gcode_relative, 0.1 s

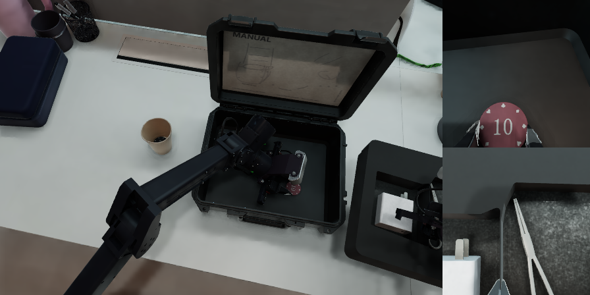R 344 -357 205, 48 -5 -88, -11 -99 0, 1. L 423 -130 16, -13 -78 -62, -99 15 2, 36. Camera 146 -7 778, 42 8 -91, 19 -98 0

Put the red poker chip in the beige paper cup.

T1 G91 G1 X0.0 Y0.0 Z0.0 A0.0 B0.0 C0.0 S0.0
T2 G91 G1 X-0.6 Y7.0 Z11.6 A0.3 B0.4 C0.0 S34.2
